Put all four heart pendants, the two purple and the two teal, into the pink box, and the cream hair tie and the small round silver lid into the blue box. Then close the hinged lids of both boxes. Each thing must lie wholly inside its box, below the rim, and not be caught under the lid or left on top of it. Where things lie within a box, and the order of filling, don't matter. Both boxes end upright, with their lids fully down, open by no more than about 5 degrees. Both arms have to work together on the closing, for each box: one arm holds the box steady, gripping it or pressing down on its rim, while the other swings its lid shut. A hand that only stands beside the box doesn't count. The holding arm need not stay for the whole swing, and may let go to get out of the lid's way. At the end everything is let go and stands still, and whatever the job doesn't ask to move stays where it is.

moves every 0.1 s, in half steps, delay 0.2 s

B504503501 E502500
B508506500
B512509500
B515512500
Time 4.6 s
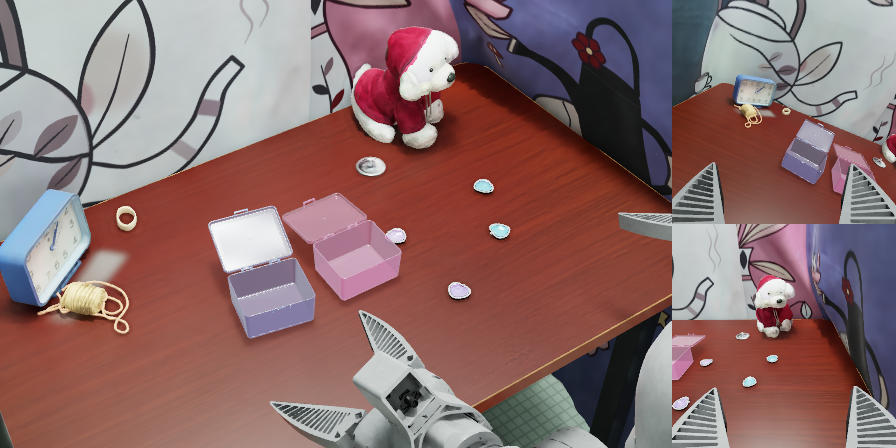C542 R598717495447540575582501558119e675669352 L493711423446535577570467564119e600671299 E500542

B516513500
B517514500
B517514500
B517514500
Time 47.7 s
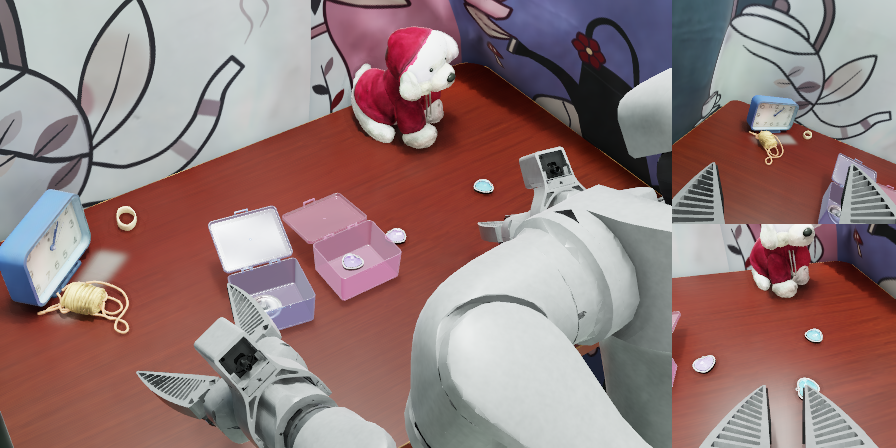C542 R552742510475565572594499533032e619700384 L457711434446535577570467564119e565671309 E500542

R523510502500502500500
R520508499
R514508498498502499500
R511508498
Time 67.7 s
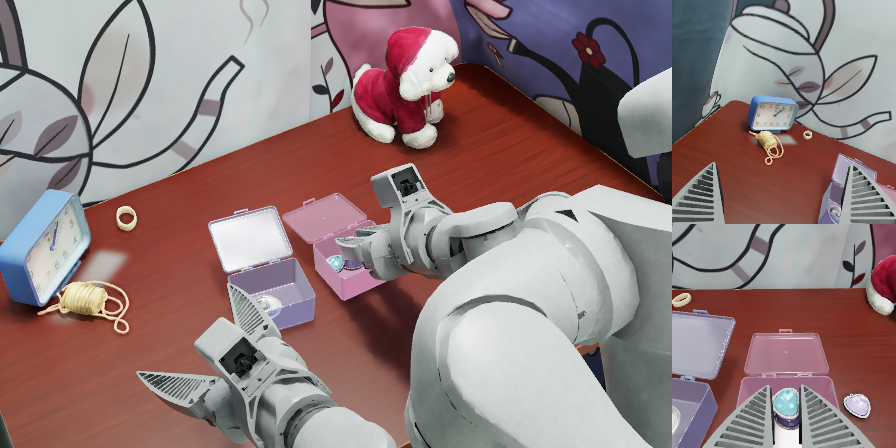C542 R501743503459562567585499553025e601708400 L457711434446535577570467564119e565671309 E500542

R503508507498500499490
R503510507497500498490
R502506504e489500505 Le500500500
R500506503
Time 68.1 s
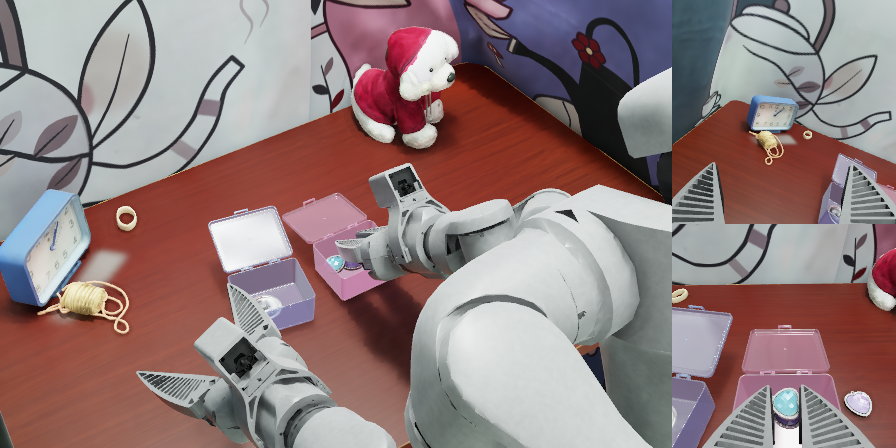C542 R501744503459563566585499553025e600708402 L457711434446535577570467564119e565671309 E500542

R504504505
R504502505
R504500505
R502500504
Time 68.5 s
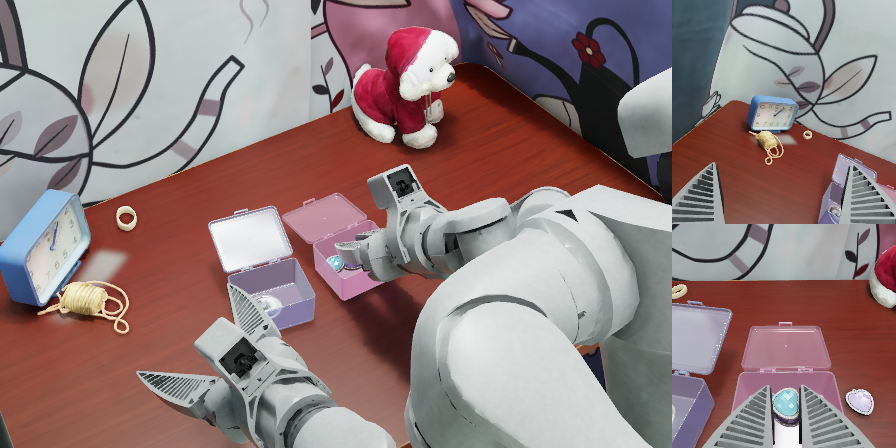C542 R501745503460564565585499553025e599708402 L457711434446535577570467564119e565671309 E500542

R502500504
R502500504
R502500504
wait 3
R500500500498502499514
R500500500498502499508
R500500500500500500507
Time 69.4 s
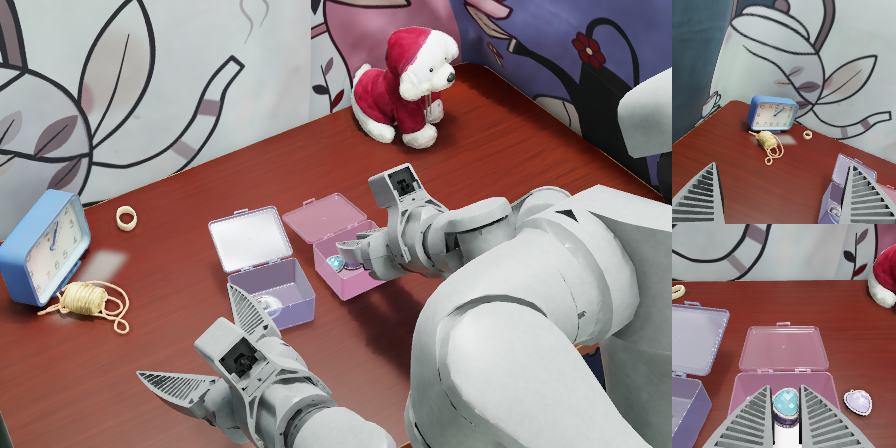C542 R501745504460564565585499553025e599708402 L457711434446535577570467564119e565671309 E500542

hold
hold
hold
R503480495505500503500
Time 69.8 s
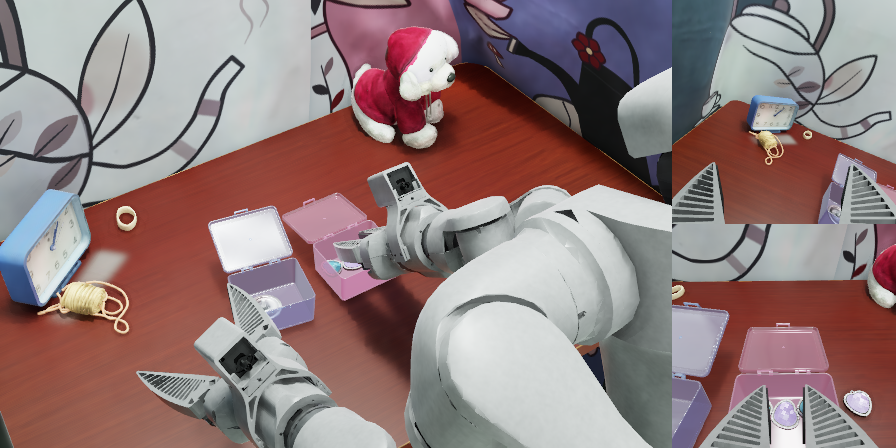C542 R501745504460564565585499553032e599708402 L457711434446535577570467564119e565671309 E500542

R506460492511500508500
R518442495516500509500
R532436503519500508500e555494475
R536444508515500506500e547494475
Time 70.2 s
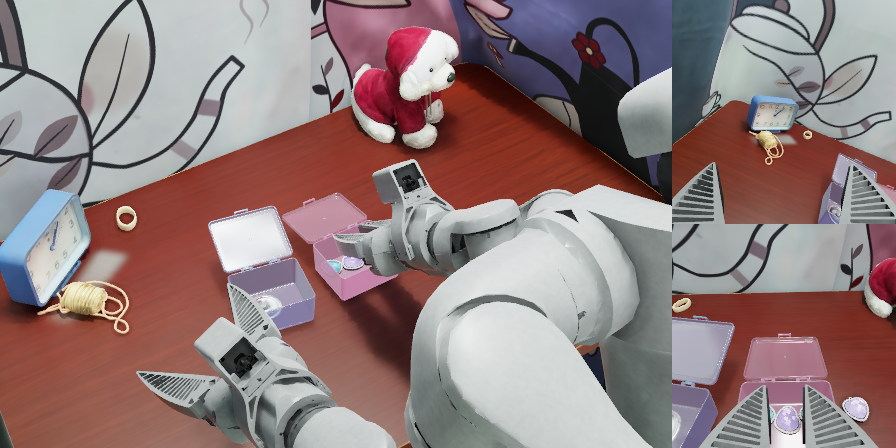C542 R502739503458560568585500553032e603708401 L457711434446535577570467564119e565671309 E500542

R533460506510500507500
R521478505505500503500
R512494504
hold
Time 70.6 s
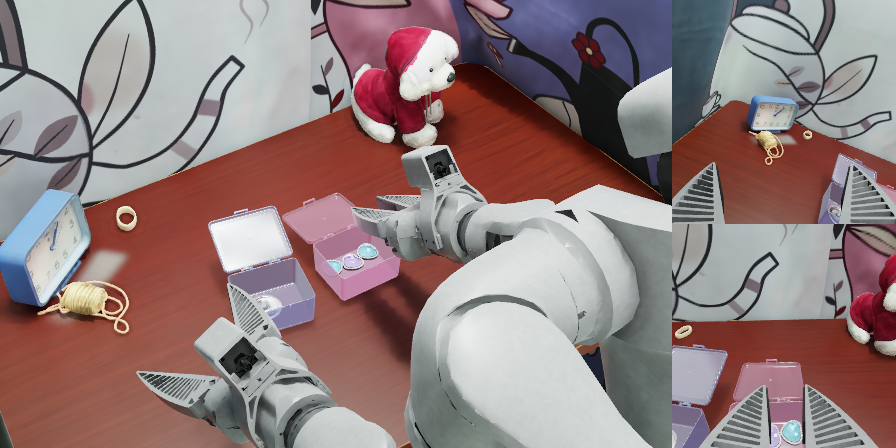C542 R507729505455551573585500553032e611708398 L457711434446535577570467564119e565671309 E500542

hold
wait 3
R500500503e502500501
R497500505503498500500e500500503
R494498508503496500500e500502503
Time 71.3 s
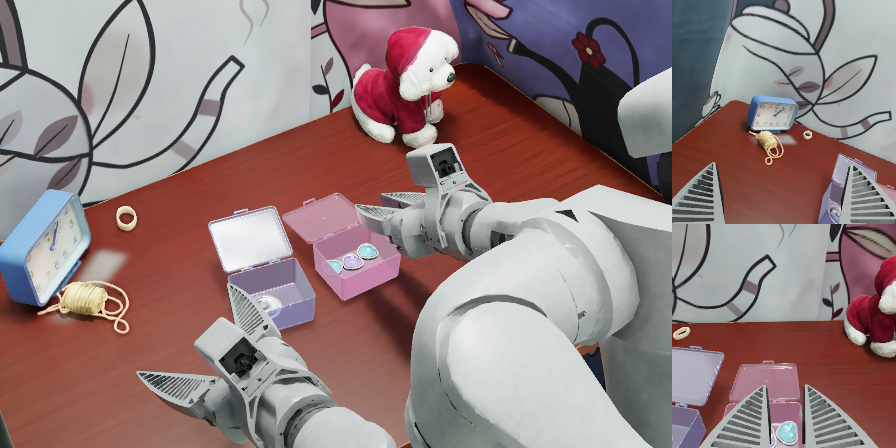C542 R508729505455551573585499553032e612708398 L457711434446535577570467564119e565671309 E500542

R491496513502494501500e497502505
R490494517504492501500e495502507
R488492521506492502500e495502507
R487494522504490501500e496504509
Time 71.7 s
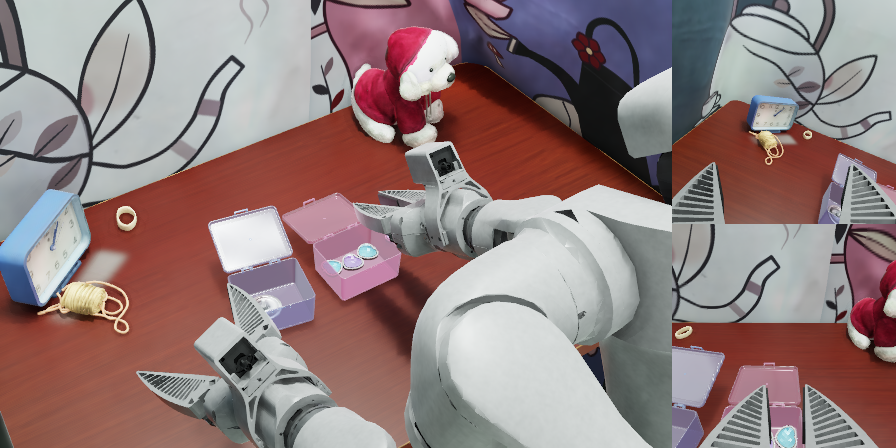C542 R507728507452549573583498556032e612708398 L457711434446535577570467564119e565671309 E500542

R488496524506488499500e492504511
R490496525506488499500e492504511
R491500523504486498500e492504511
R491502523504486498500e492506514
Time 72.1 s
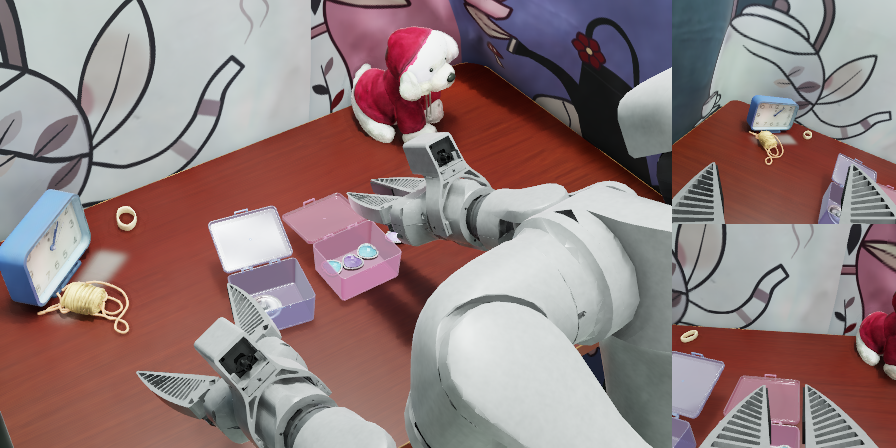C542 R505728511447547571578496562032e611709400 L457711434446535577570467564119e565671309 E500542

R495506521502486497500e492504514
R499508519502484494500e492504514
R506512516500484493500e492504514
R511516512499484494500e494504515
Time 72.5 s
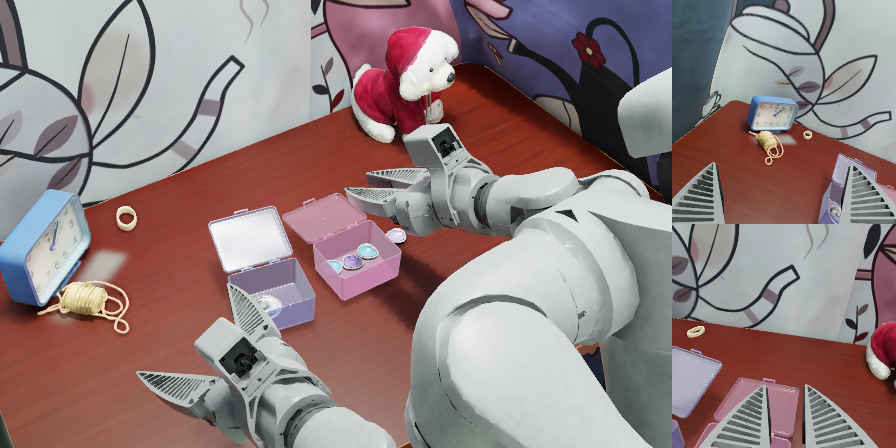C542 R505729516440547565570492571032e610709402 L457711434446535577570467564119e565671309 E500542

R515518510497484493500e495504514
R517520507496486492500e492504514
R522522503494486491500e492504514
R526522501494488491500e495504514
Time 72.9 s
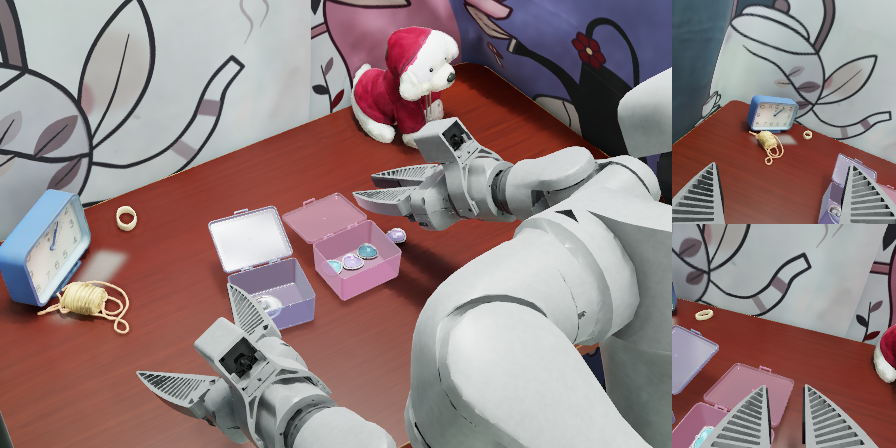C542 R508733517436551558562490578032e609710405 L457711434446535577570467564119e565671309 E500542

R528522498493488493500e495504514
R531524495490490493500e495504514
R532522493490490493500e494504513
R531520490490492493500e494502513
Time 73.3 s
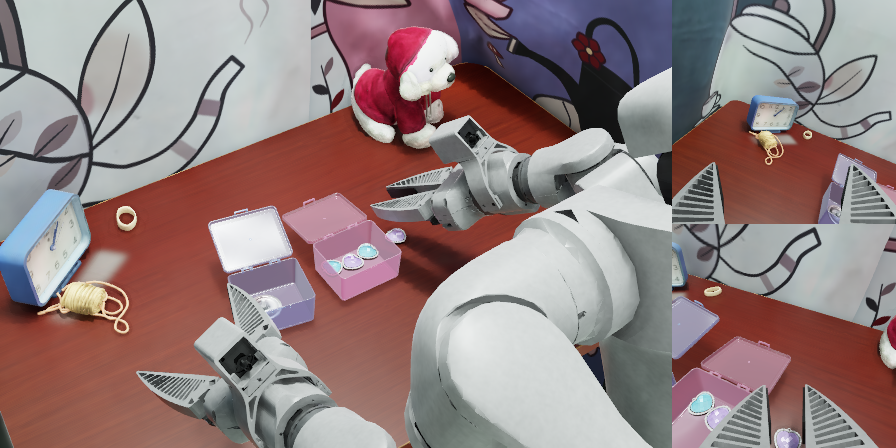C542 R515739517435559548553490584032e609711408 L457711434446535577570467564119e565671309 E500542

R530516489489494495500e495502511
R530514489489494495500e496502512
R529512491491496496500e496502512
R523510492492496497500e497502508
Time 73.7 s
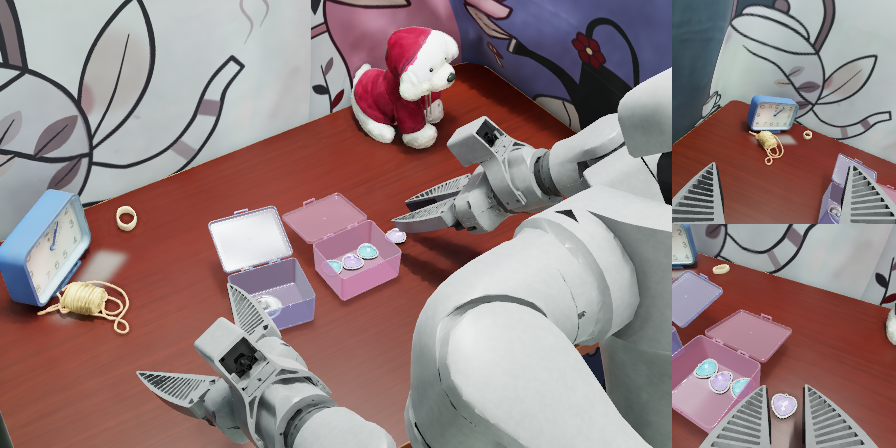C542 R521743514436565541549494587032e608711410 L457711434446535577570467564119e565671309 E500542

R520508492492496497500e497502508
R515504493494498498500e495502507
R508502496e498500503
R504500498497500500500e499500502
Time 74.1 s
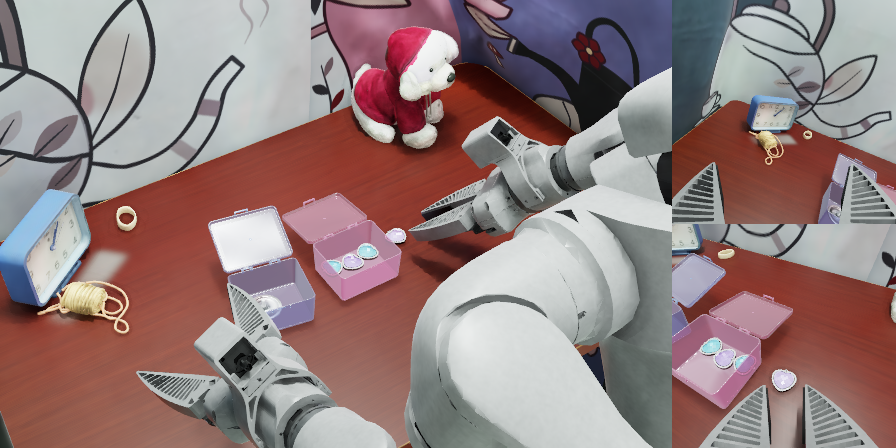C542 R526745512436569535546498589032e608712411 L457711434446535577570467564119e565671309 E500542

Re498500503
hold
hold
hold
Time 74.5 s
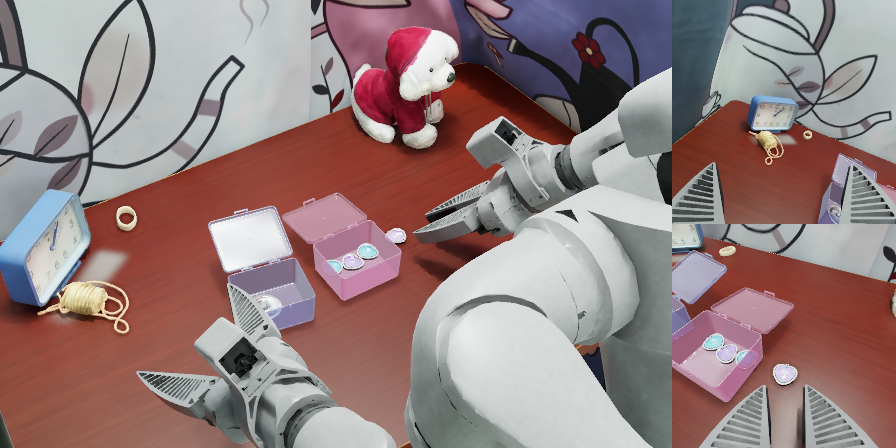C542 R528745511436570534546499589032e608712412 L457711434446535577570467564119e565671309 E500542

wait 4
R483508510500500497513
R467512519498500496513
R468506514500498497508
R474504513
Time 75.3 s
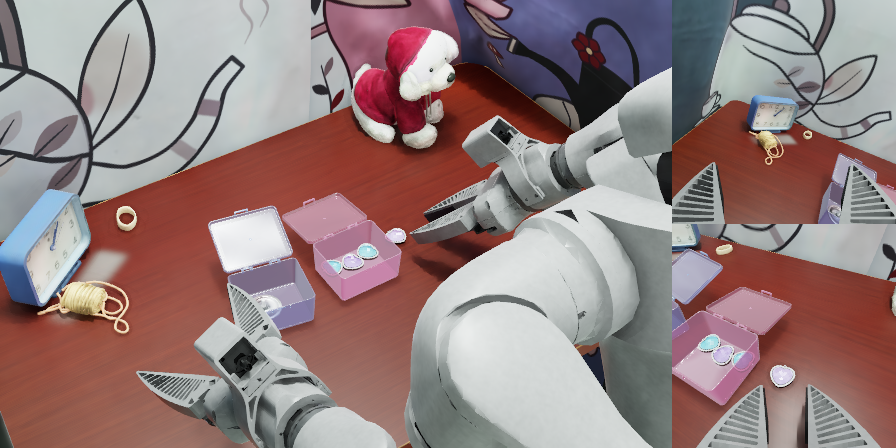C542 R525747513438571533547500588044e606712414 L457711434446535577570467564119e565671309 E500542

R474510509
R473510508498498499500e494502525
R477504501e503504524
R486504502
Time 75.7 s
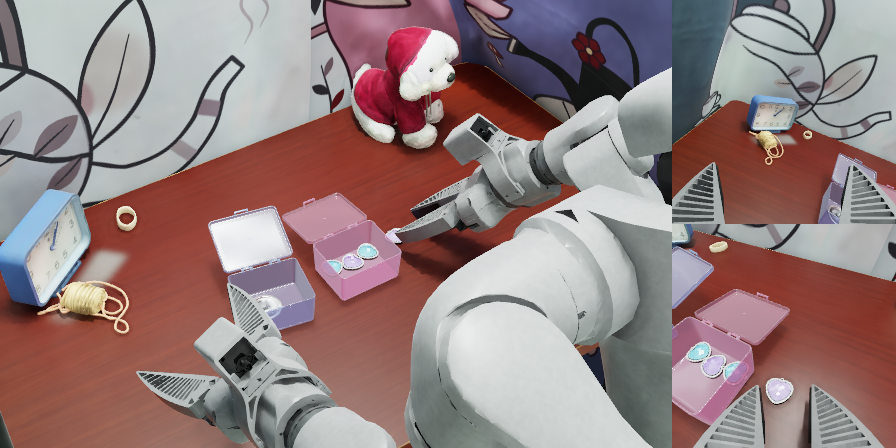C542 R521749516438571533547499588045e603713417 L457711434446535577570467564119e565671309 E500542

R486508500
R482508497
R486504495
R488502496
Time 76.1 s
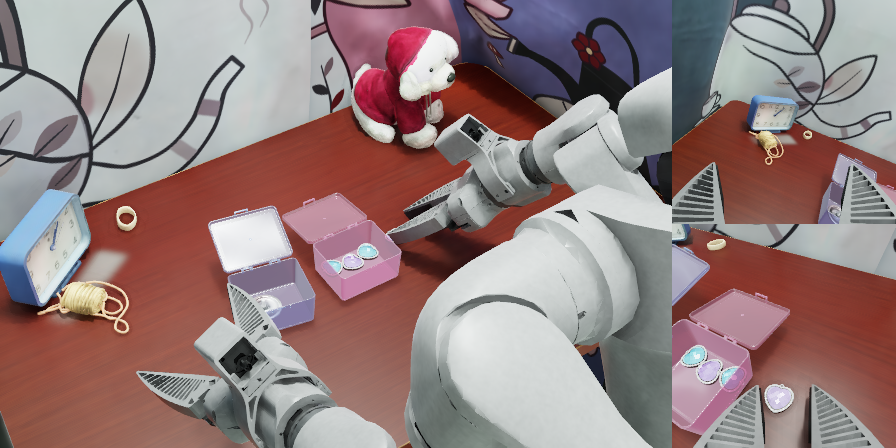C542 R520750517439572533547499588045e603713420 L457711434446535577570467564119e565671309 E500542

R488506496
R487508498
R487508498
R491502499
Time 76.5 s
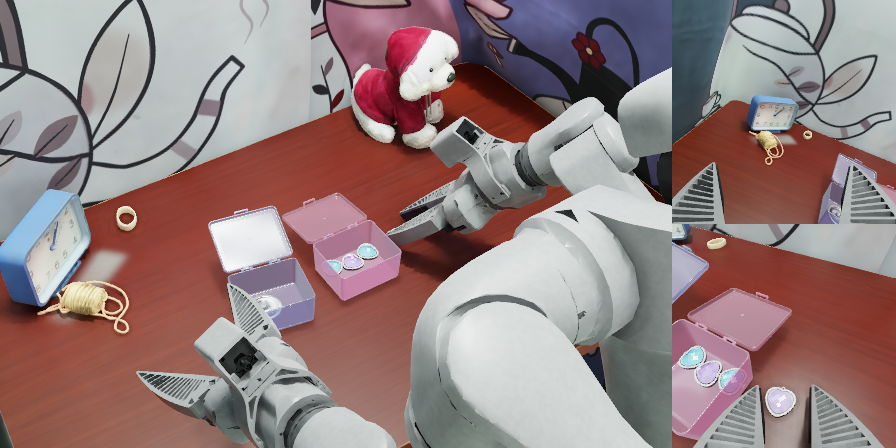C542 R518752518439572533546499589045e601713420 L457711434446535577570467564119e565671309 E500542

R494498498
R495498497
R495498497
R495498497
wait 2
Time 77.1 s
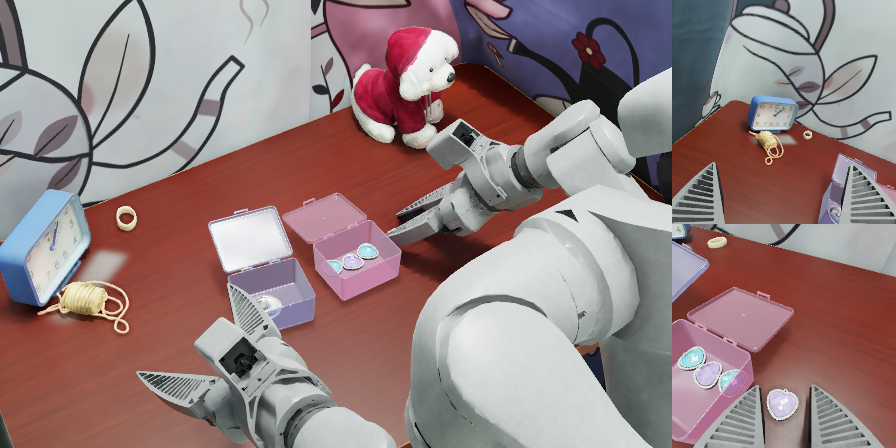C542 R517752518439572533546499589045e601713419 L457711434446535577570467564119e565671309 E500542

hold
hold
R500500500500500500460
R500500500500500500460
R500500500500500500473
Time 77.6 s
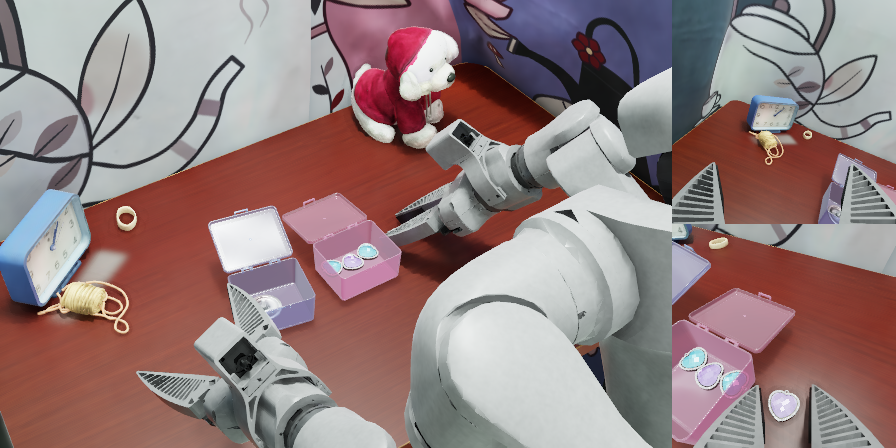C542 R517752517438572532546499589027e601713419 L457711434446535577570467564119e565671309 E500542

R500500500500500500473
R500500500500500500473
R500476497503500502490
R498454496504500505490
R494446488508508513490
R491446489513514519490
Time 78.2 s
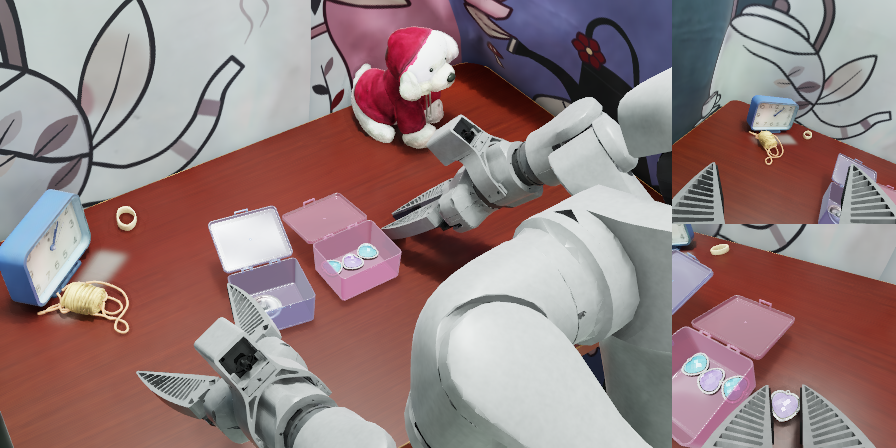C542 R516749517437570533546499589027e601712418 L457711434446535577570467564119e565671309 E500542

R481448472513518524490
R489474478505512513490e497476424 Le500500500
R495498482e515496482 Le500500500
R503506495e524508507 Le500500500
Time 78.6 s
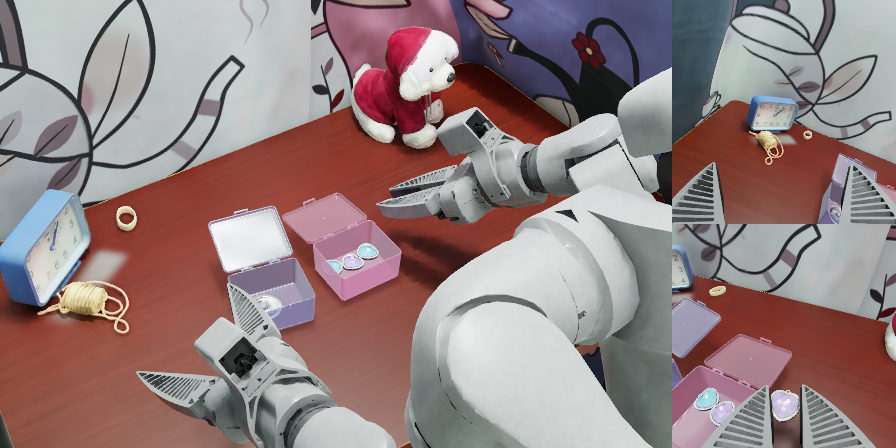C542 R514737515432558546555498584027e599709404 L457711434446535577570467564119e565671309 E500542

R501504496e523506509 Le500500500
R501504496e522506511 Le500500500
R491478489507508510490
R491478489507508510490e512484452 Le500500500
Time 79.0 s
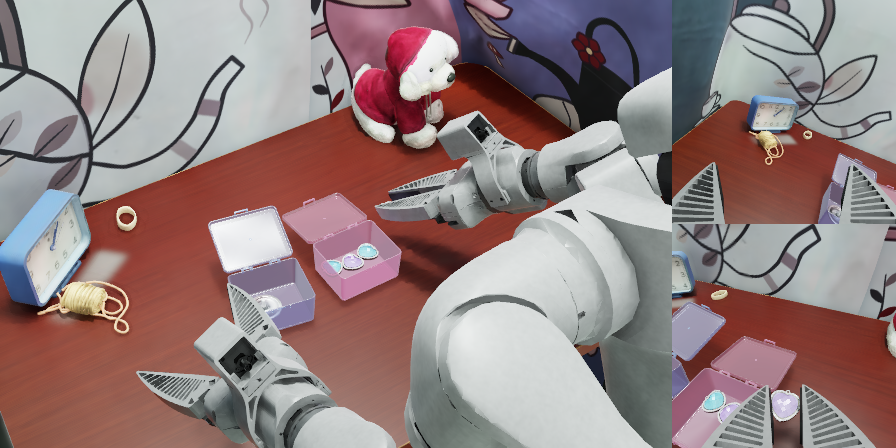C542 R514737515433558546555498583027e602709403 L457711434446535577570467564119e565671309 E500542

R496496485e520496485 Le500500500
R503504495e525508513 Le500500500
R501504496e524508515 Le500500500
Re523508516 Le500500500
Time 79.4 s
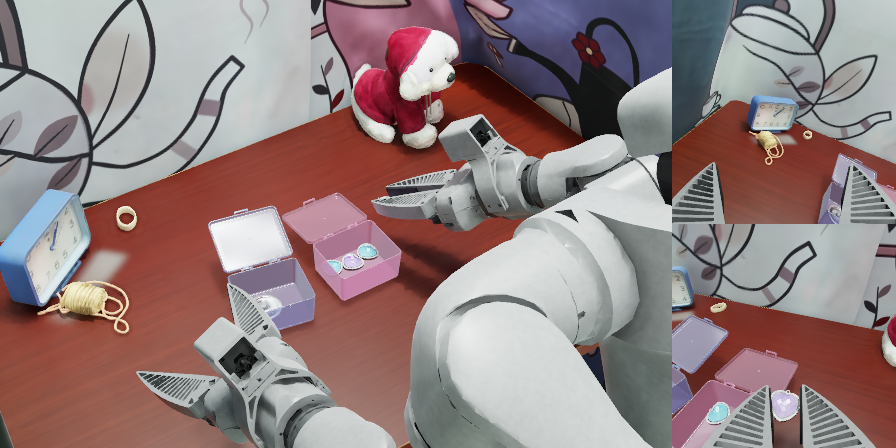C542 R513734514432553550558498581027e603707398 L457711434446535577570467564119e565671309 E500542

R489492485504512505490
R488490486504512505490e506484460 Le500500500
R500504490e517498490 Le500500500
R502506497e524508515 Le500500500
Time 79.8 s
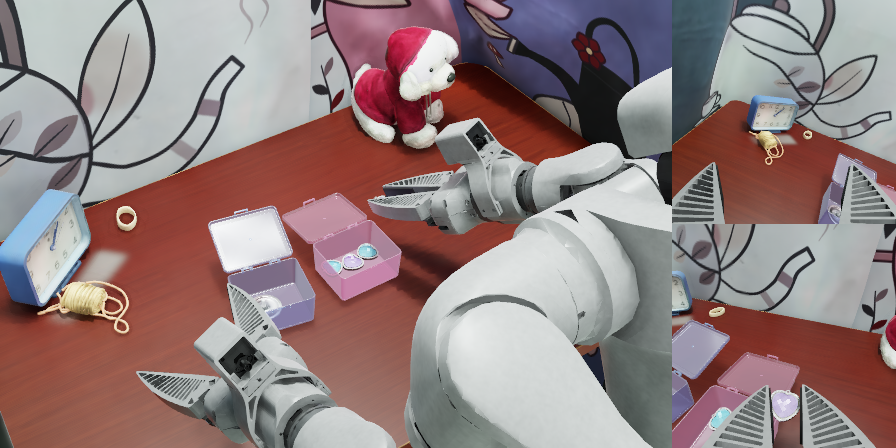C542 R511733513433551554561497579027e606707396 L457711434446535577570467564119e565671309 E500542

R504506498e525510517 Le500500500
R492494487505514503490
R493494490505514503490e510484465 Le500500500
R499506487e518498495 Le500500500
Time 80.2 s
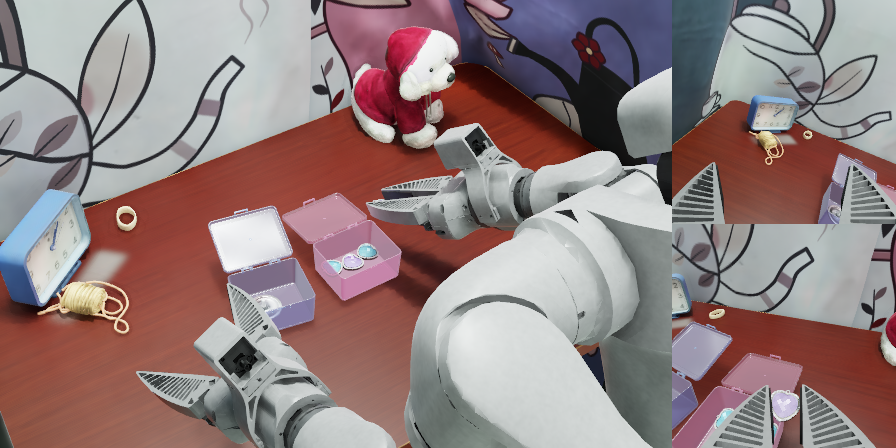C542 R511732512434550556564497577027e608706395 L457711434446535577570467564119e565671309 E500542

R503508495e523510516 Le500500500
R504506498e523510519 Le500500500
R489506485500514503490
R490504486502514501490e505484472 Le500500500
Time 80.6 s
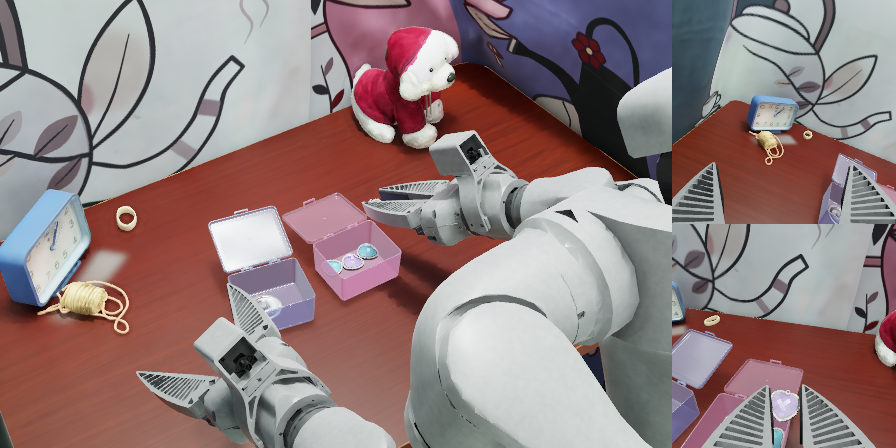C542 R510732510436548559567497574027e610704391 L457711433446535577570467564119e564671309 E500542

R496510485e513498495 Le500500500
R502508494e524508515 Le500500500
R499504494e523510519 Le500500500
R500502497e525510520 Le500500500
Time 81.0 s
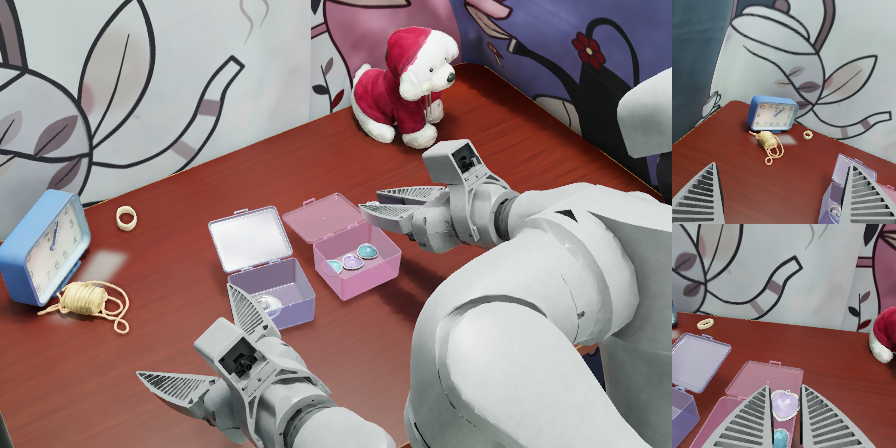C542 R508732509439547564571497570027e610703389 L457711433446535577570467564119e564671309 E500542

R488504482502514504490
R487504484502514504490e505488476 Le500500500
R496512485497506500490e514500500 Le500500500
R502508494e521512519 Le500500500
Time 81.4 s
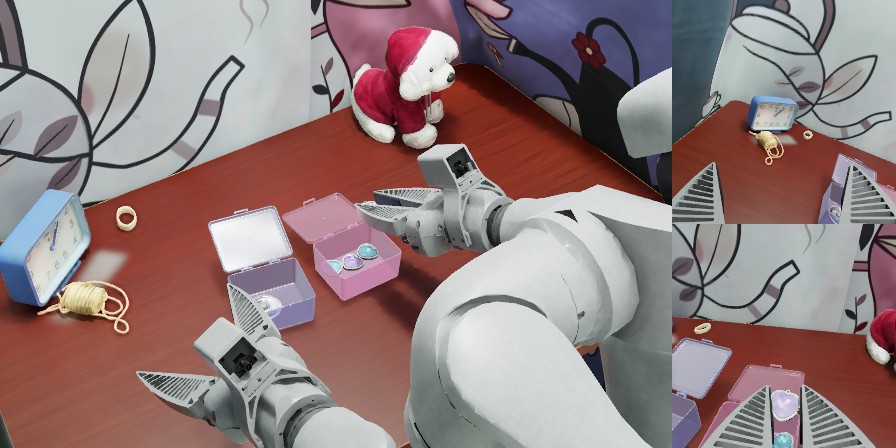C542 R507731508442545567575497567027e612703389 L457711433446535577570467564119e564671309 E500542

R498502496e521512522 Le500500500
R498502496e523512523 Le500500500
R488514482494512498490
R489514485494512498490e482498495 Le500500500
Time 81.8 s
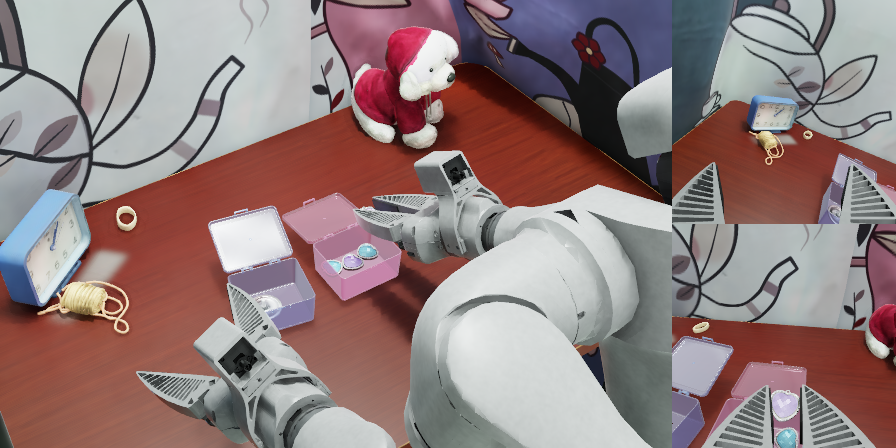C542 R507732507443546568576498565027e614704390 L457711433446535577570467564119e564671309 E500542

R495508494497506500490e500506510 Le500500500
hold
hold
R500504497
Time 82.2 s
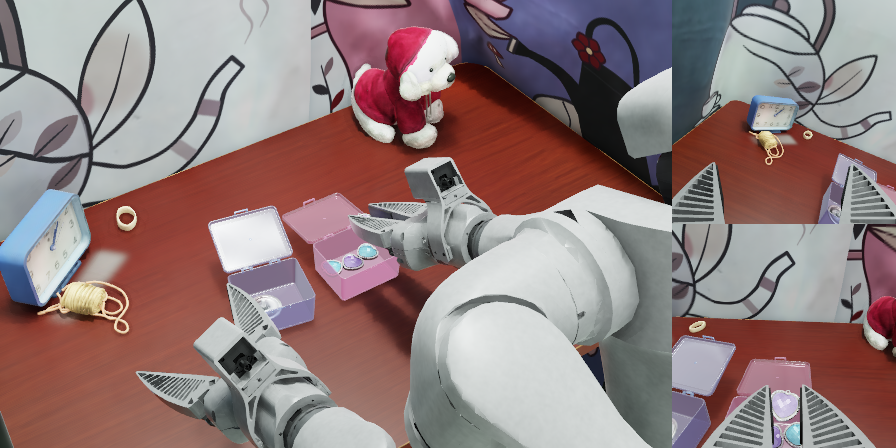C542 R505733505447547570579499561027e612704390 L457711433446535577570467564119e564671309 E500542

R500504497
hold
hold
hold
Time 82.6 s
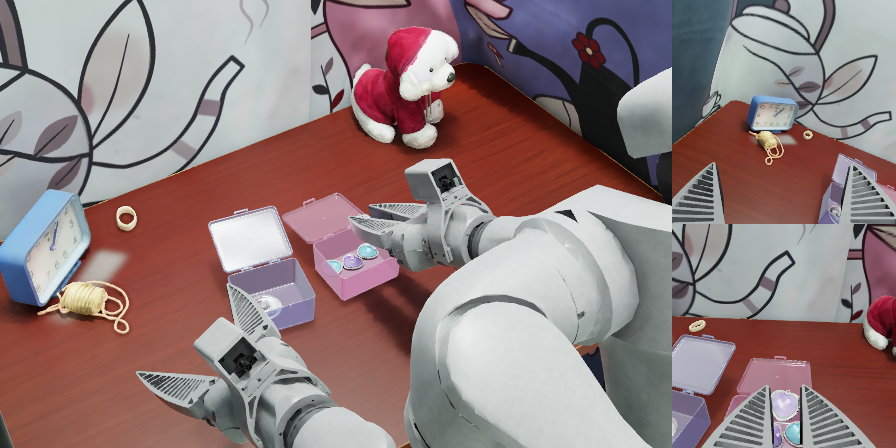C542 R505734505447547570579499561027e613704390 L457711433446535577570467564119e564671309 E500542

hold
hold
R496502495498494499490
R493506493497488498490
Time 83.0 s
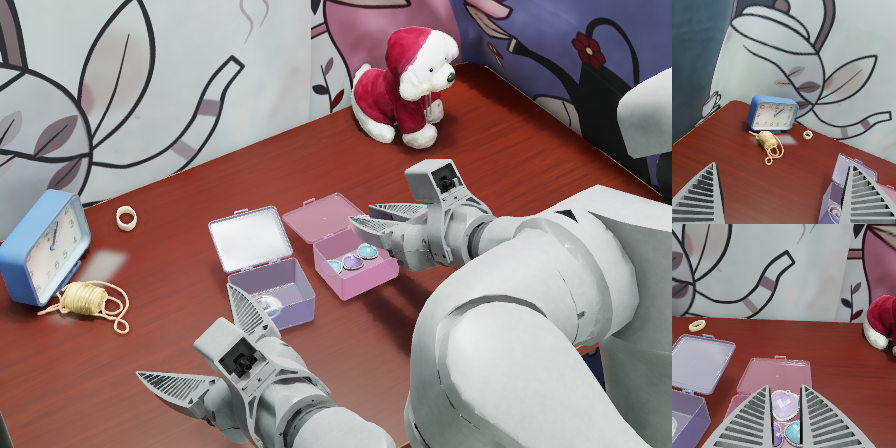C542 R505734505447548570579499561027e614705392 L457711433446535577570467564119e564671309 E500542

R493510495496480495490
R490512493496474495490
R492520497495482494490
R494524501494492491490
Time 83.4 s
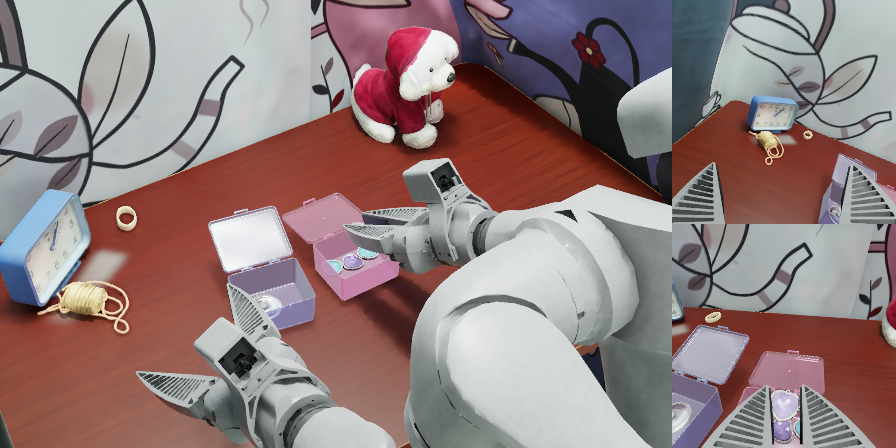C542 R503736502440550562572499570027e615706395 L457711433446535577570467564119e564671309 E500542

R496522502493496493490
R497518505495498494490
R498516506496500495490
R499512504495500497490
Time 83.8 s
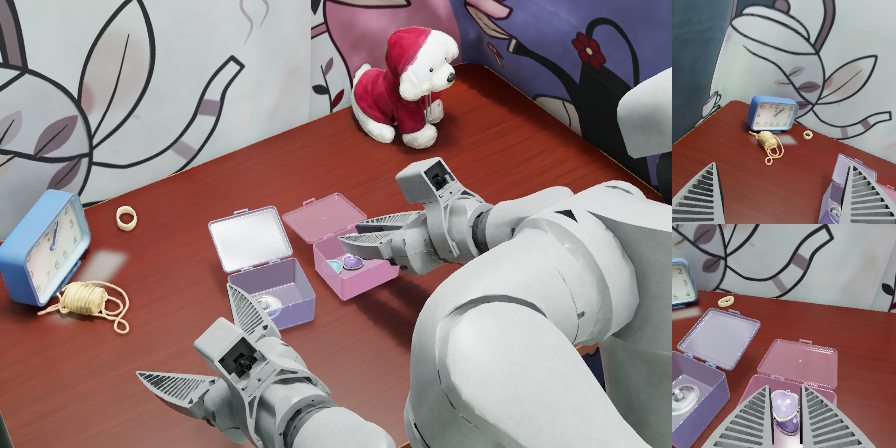C542 R502740502439556556567499574027e613709401 L457711433446535577570467564119e564671309 E500542

R499512504
R501512506498502496490
R499512504
R499510504498500496490
